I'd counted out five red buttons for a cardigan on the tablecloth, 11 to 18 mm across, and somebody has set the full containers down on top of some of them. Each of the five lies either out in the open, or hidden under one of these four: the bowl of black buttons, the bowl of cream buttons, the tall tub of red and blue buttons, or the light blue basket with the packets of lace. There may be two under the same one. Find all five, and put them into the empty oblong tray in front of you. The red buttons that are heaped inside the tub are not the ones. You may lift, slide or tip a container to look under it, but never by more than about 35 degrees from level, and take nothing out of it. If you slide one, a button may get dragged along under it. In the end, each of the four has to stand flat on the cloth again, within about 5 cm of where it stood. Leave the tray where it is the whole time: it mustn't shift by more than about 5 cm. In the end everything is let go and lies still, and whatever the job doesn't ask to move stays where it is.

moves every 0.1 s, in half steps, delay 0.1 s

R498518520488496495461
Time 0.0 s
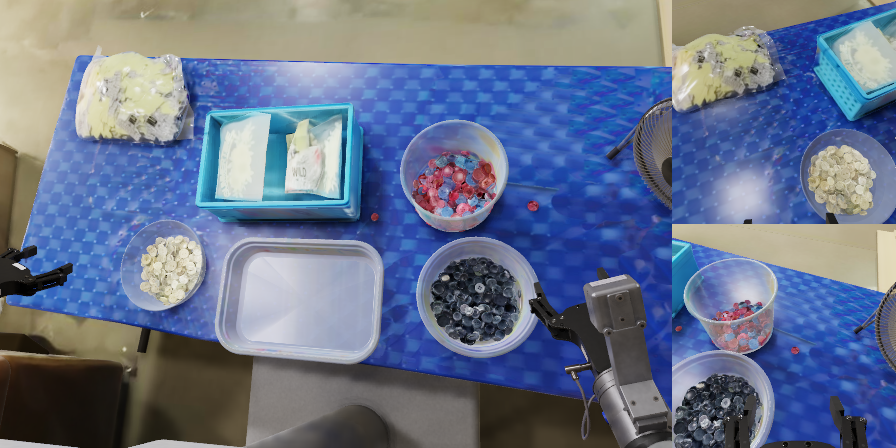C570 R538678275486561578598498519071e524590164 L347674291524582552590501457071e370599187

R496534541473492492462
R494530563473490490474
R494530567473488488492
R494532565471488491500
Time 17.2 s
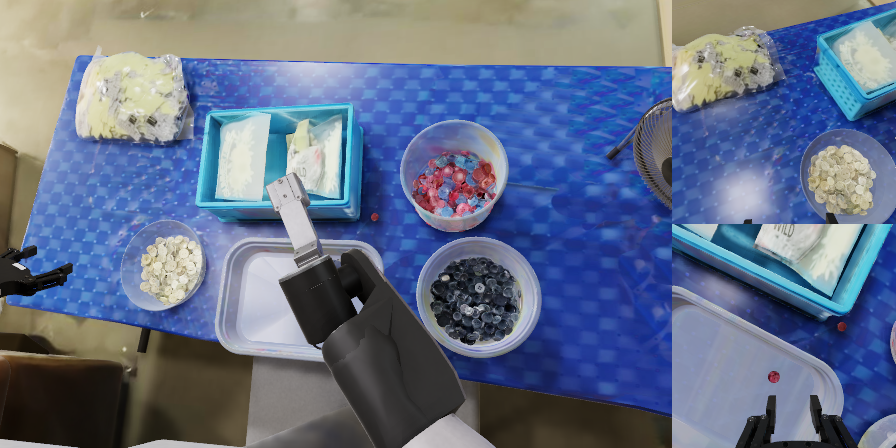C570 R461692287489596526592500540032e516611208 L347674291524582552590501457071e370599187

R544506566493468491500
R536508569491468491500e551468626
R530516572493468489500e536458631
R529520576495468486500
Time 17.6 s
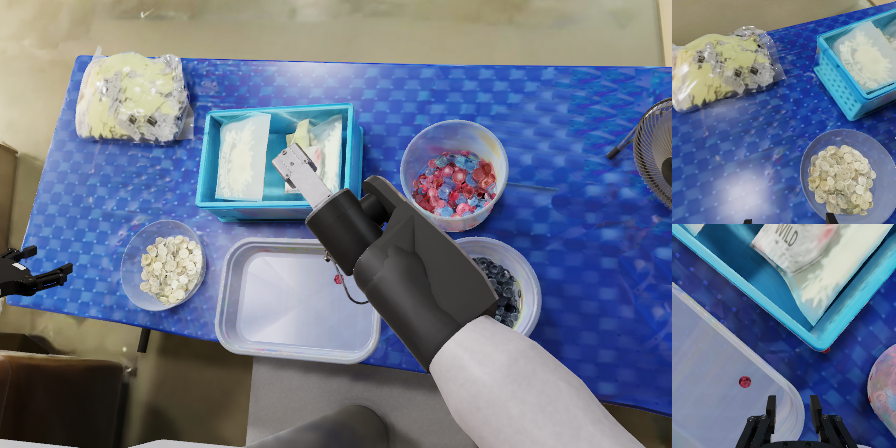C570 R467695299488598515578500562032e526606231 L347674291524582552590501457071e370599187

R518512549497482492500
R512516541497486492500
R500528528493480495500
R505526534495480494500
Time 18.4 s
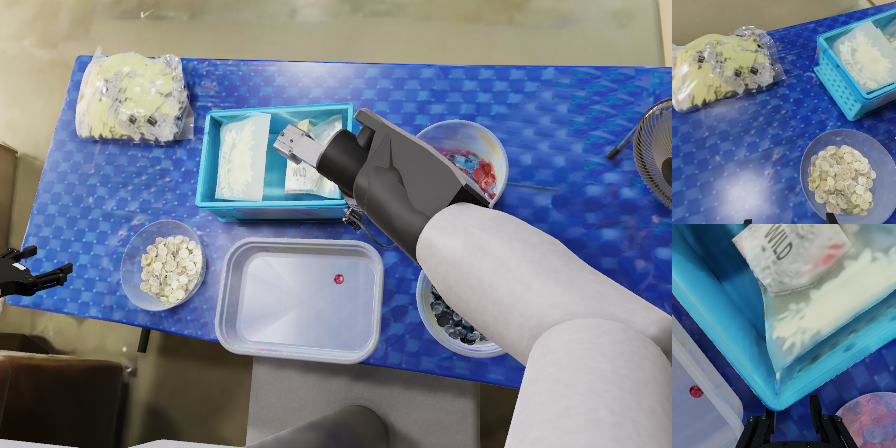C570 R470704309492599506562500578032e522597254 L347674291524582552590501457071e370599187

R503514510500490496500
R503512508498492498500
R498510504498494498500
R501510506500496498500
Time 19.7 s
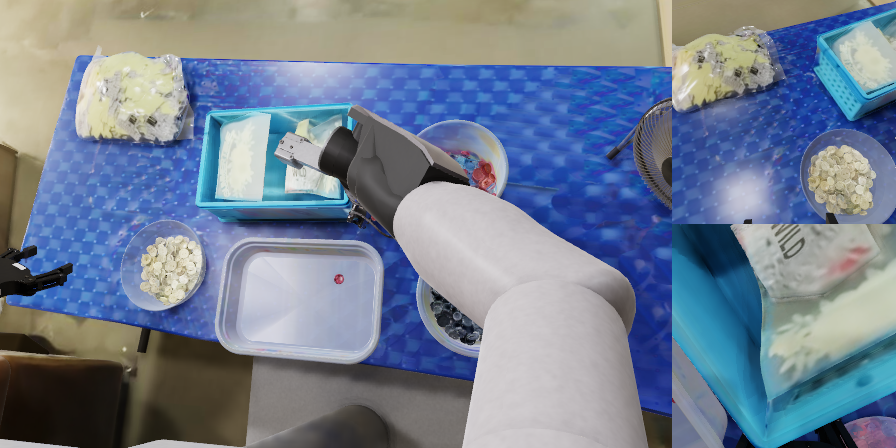C570 R470712312494600504555500583027e513595259 L347674291524582552590501457071e370599187

R497528494
R498518498500500500494
R500514496
R500510496500500500492
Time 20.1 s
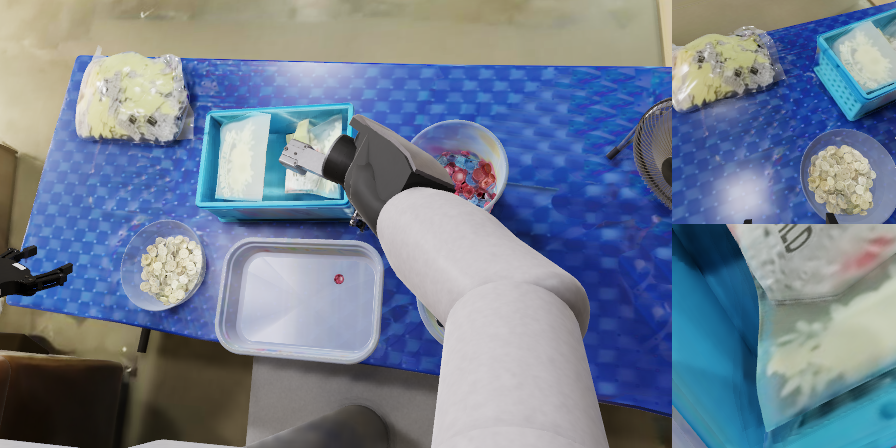C570 R470716311494600504555500583021e508596259 L347674291524582552590501457071e370599187

R498506496500500500494
R497506494498500500493
R495506492
R495504490498500500487
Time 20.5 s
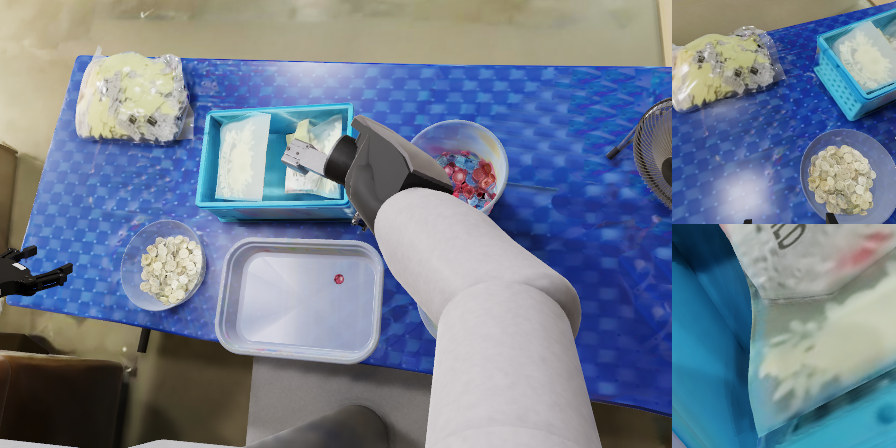C570 R471716312495600504555499583012e507596259 L347674291524582552590501457071e370599187

R495504490498500502488
R495504490498500502489
R497504492498500500489
R497504492498500500489
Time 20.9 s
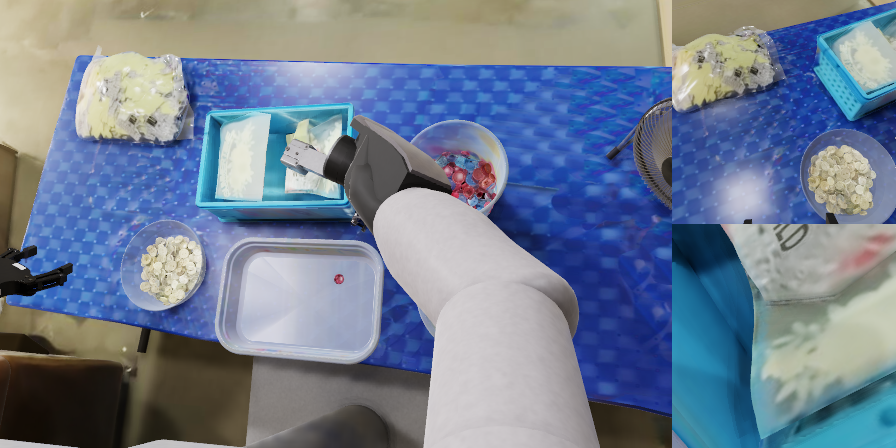C570 R470716312495600504555500583012e507596259 L347674291524582552590501457071e370599187

R497492492
R497480492
R500456498
R500438502
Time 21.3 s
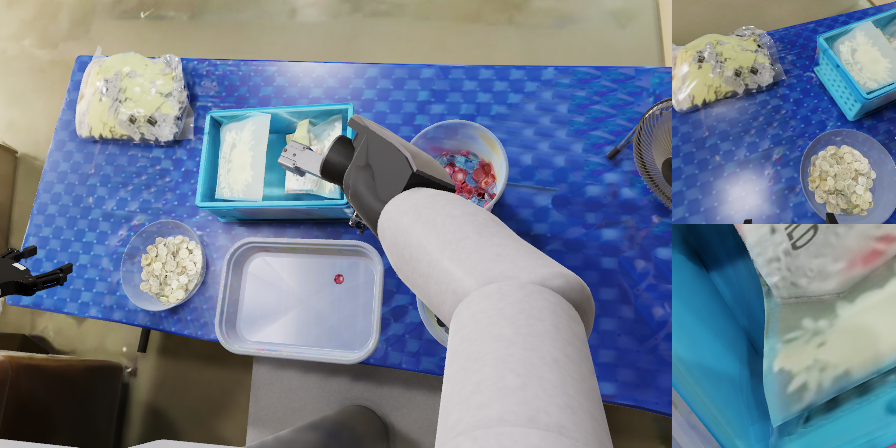C570 R470712310495600503555500583012e511595259 L347674291524582552590501457071e370599187

R499458506
R499484506
hold
hold
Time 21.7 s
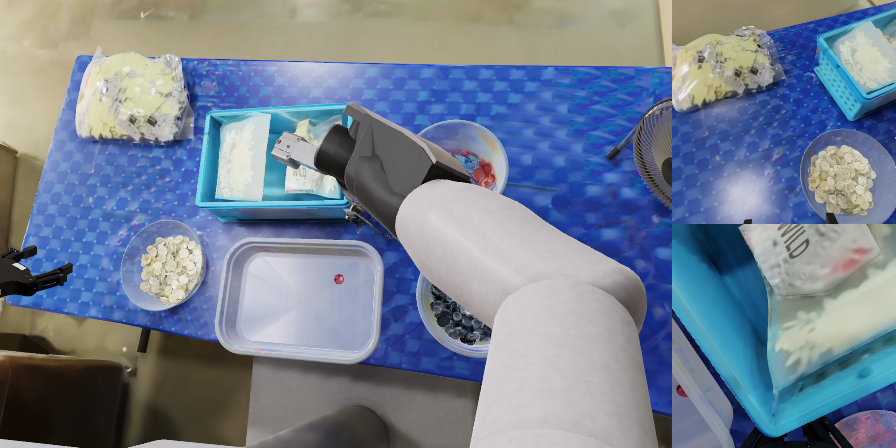C570 R470707311494600503555500584012e518594259 L347674291524582552590501457071e370599187

hold
R494466478
R488434455
R479442440
R478464434
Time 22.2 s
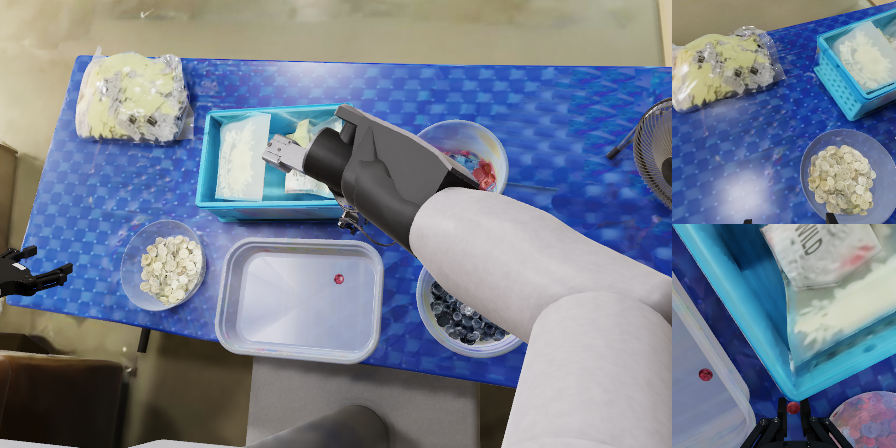C570 R469699306495600504556499583012e524595256 L347674291524582552590501457071e370599187

R480478434
R480492430
R479502428
R477508426e511516465
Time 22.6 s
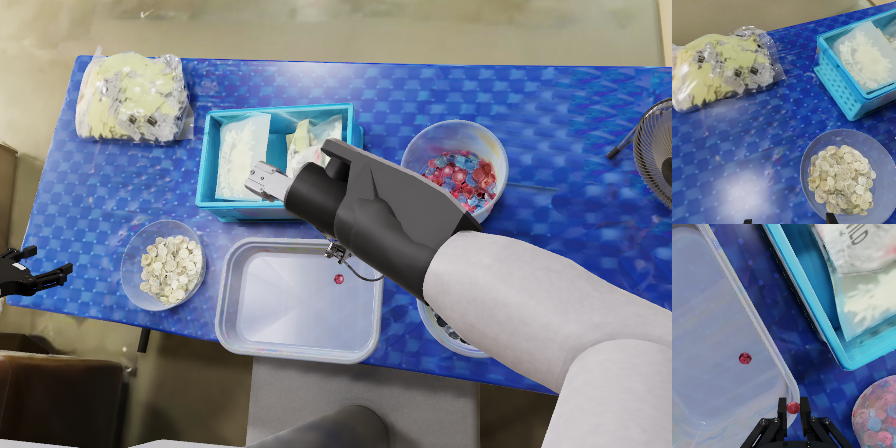C570 R465694293495600504555499583012e529598248 L347674291524582552590501457071e370599187

R480526434e502512476
R487544443
R489548445
R488558461
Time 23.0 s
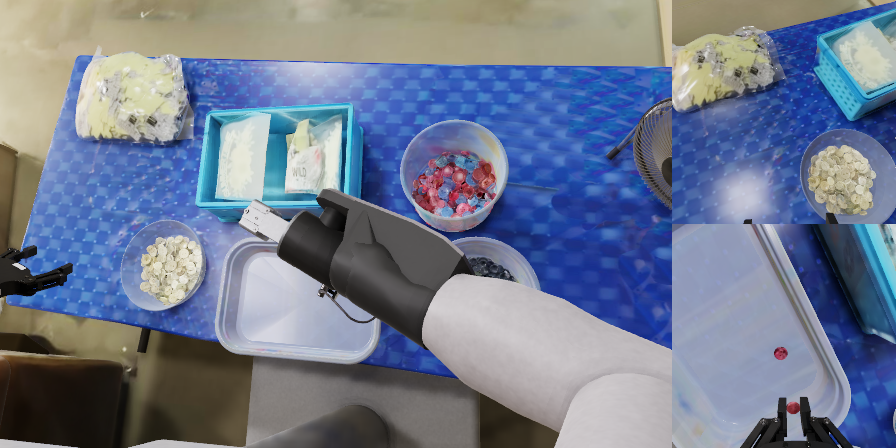C570 R462700282494600504556500583012e528601243 L347674291524582552590501457071e370599187

R492568475
R498568480
R499546486e481500512
R499526492e489496515
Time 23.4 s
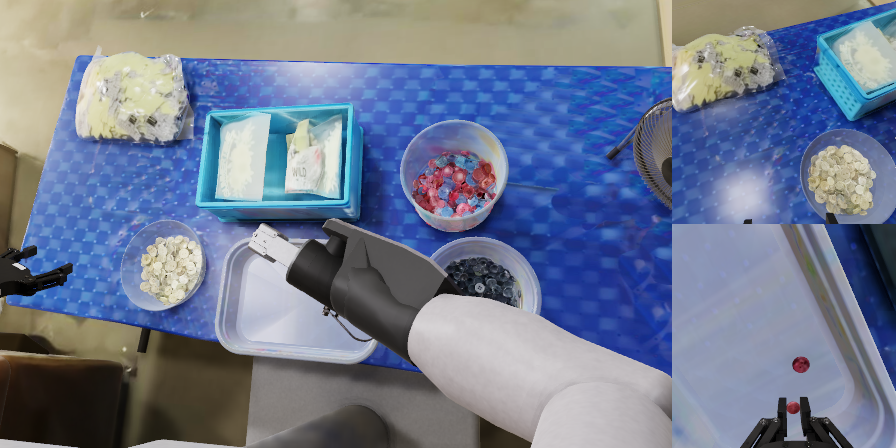C570 R460713276494600503556501583012e524604241 L347674291524582552590501457071e370599187

R500510504502498500521
R500502502502498500521
R500492498500498500517
R500484500
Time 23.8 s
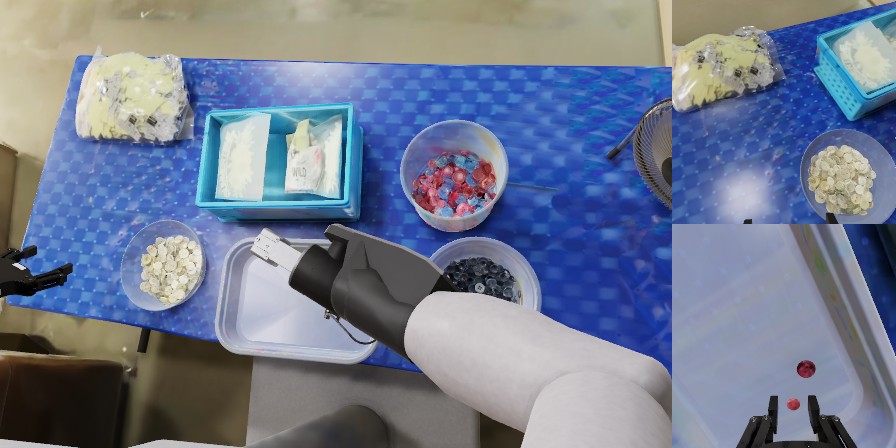C570 R460714277494600504555500583030e524603243 L347674291524582552590501457071e370599187

R500440502
R500400502
R510388495
R525394484e568466502
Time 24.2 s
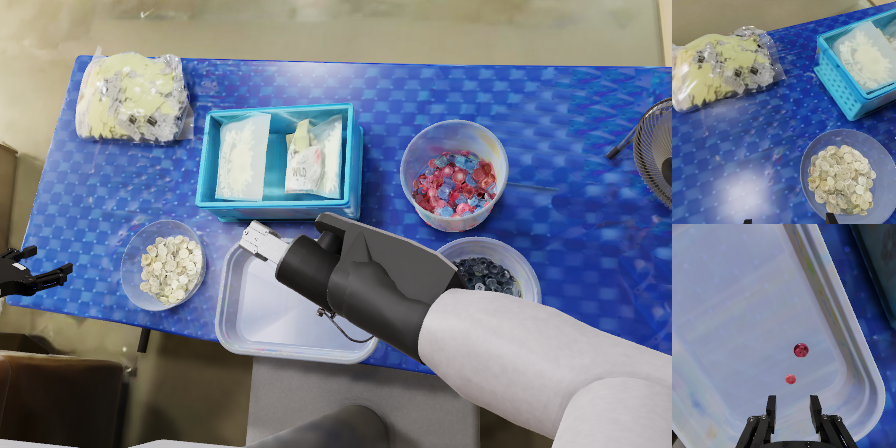C570 R462697276495600503555500584032e530601242 L347674291524582552590501457071e370599187

R521440488e545472512
R512480505
hold
hold
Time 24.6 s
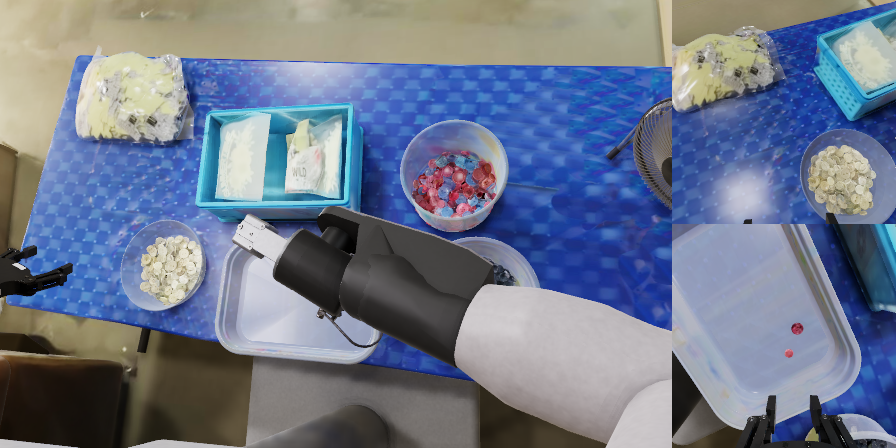C570 R464689275494600504555500584032e537598242 L347674291524582552590501457071e370599187

hold
R506504495500502498500e501502492
R525512486504508496500e512504477
R548518472506516495500e528502457
R570522456505520491500e541498442
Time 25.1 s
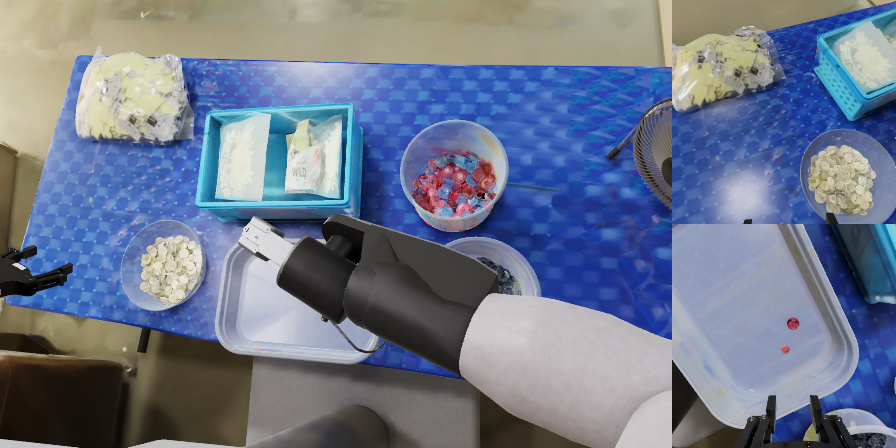C570 R469691273497600507559496580032e540598237 L347674291524582552590501457071e370599187

R588522448505524488500e544494436
R595518441505524486500e544490434
R593510441503522484500e541486438
R578504449501518486500e532486451
